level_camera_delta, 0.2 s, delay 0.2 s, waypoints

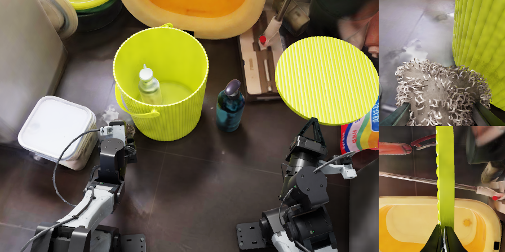R 285 711 329, 35 -2 94, 2 100 1, 5. L -203 955 398, -5 52 85, 100 -2 7, 47. Camera 1032, 0 91 41, 100 0 0

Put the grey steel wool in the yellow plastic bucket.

R500500500499500500495 L503496456490497501456
